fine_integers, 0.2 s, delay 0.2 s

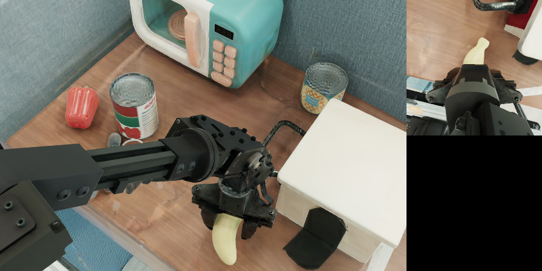R 236 -35 49, -5 0 -100, 34 -94 -2, 34. Camera 23 -168 597, 44 36 -82, 63 -77 0
23601,-3544,4914,-30819,-5429,684,3442

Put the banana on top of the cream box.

23966,-3547,5275,-30918,-5435,461,0
